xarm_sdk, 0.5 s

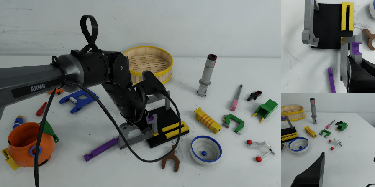R 172 -321 139, 93 -11 -35, -9 -99 5, 100. L 359 11 94, 15 -30 -94, -89 -45 0, 10. Camera 14 19 515, 74 -1 -67, 0 -100 1
right.set_servo_cartesian([171.8, -321.2, 138.7, 171.8, -69.0, 2.3])
right.set_gripper_position(850)
left.set_servo_cartesian([359.3, 11.0, 94.2, -180.0, -19.5, -63.4])
left.set_gripper_position(84)

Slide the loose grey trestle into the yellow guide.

left.set_servo_cartesian([357.4, 0.2, 87.3, -179.6, -19.9, -64.9])
left.set_gripper_position(0)
